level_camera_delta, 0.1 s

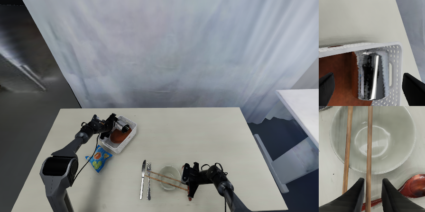R 158 871 255, -45 88 15, 30 -1 95, 19. L -258 842 566, 24 77 60, 44 -63 64, 79. Camera 955, 2 75 66, 100 -3 0

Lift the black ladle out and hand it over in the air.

R499472515499505500501 L503500502500499498501
